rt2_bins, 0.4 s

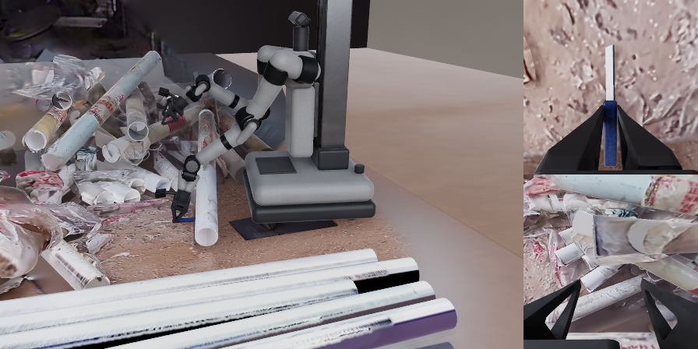R 592 -278 349, 74 -13 -66, 2 -98 21, 89. L 541 84 17, 31 -3 -95, -7 -100 1, 19. Base. Camera 408 2010 901, -10 -93 -34, -99 11 0

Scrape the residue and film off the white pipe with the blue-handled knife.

0 128 128 129 128 128 128 3 129 130 129 129 127 128 255 128 128 128
